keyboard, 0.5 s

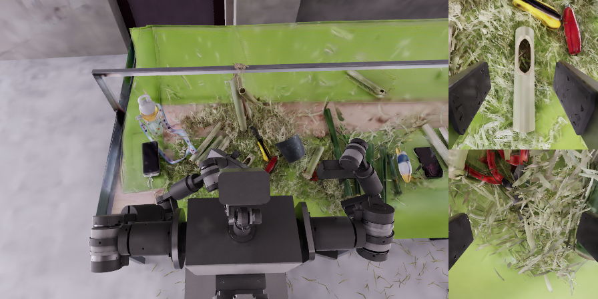R 446 1129 462, -1 100 -2, 100 1 3, 86. L 49 1089 538, 40 81 42, 80 -8 -60, 52. Camera 1203, -1 88 48, 100 1 0

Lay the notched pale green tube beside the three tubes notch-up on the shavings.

esc
